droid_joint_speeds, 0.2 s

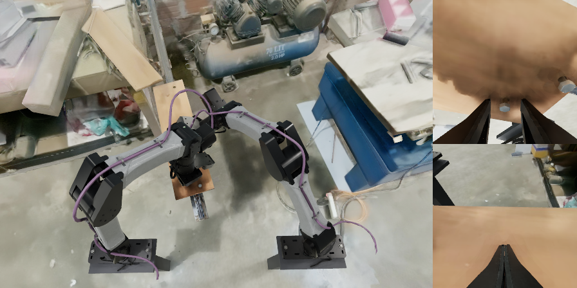R joints 35 137 108 -33 -54 -57, 363 110 814, -24 82 -52, 96 28 0, 0. L joints -45 105 80 -74 -1 11, 213 101 816, -10 13 -99, -83 -56 1, 30. Camera -90 -15 1625, 47 1 -88, -2 -100 -2

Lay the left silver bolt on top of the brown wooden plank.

[0.00, -0.01, -0.02, 0.02, 0.00, 0.01, 1.00, 0.00, 0.00, 0.00, 0.00, 0.00, 0.00, 0.68]
